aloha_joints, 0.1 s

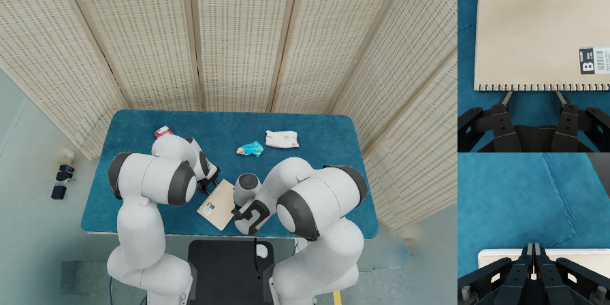R joints 11 11 18 -161 -18 174 128, 306 -37 30, 3 5 -100, -81 59 1, 1. L joints -13 20 -2 -141 -37 148 99, 406 104 19, -20 -29 -94, -81 58 0, 50. Camera -86 15 1228, 50 1 -87, 3 -100 1
[-0.235, 0.355, -0.027, -2.454, -0.640, 2.584, 1.734, 0.58, 0.187, 0.193, 0.322, -2.816, -0.313, 3.044, 2.228, 0.01]

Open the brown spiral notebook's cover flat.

[-0.237, 0.366, -0.029, -2.456, -0.643, 2.601, 1.736, 0.59, 0.186, 0.181, 0.324, -2.823, -0.311, 3.038, 2.221, 0.00]
